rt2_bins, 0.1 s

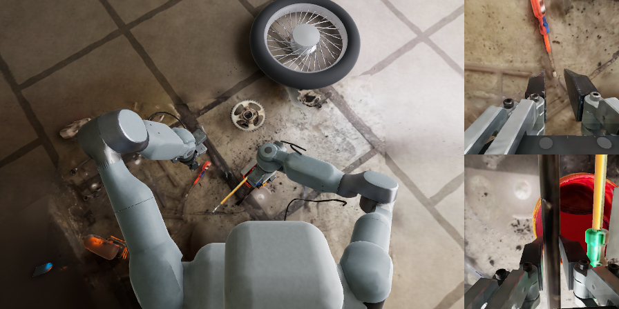R 388 -55 136, 0 1 -100, 70 71 0, 17. L 412 240 218, 0 0 -100, -71 -70 1, 19. Camera 57 59 1498, 31 1 -95, 1 -100 -1

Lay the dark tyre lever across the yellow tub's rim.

0 128 128 126 128 128 128 255 128 128 128 128 128 128 206
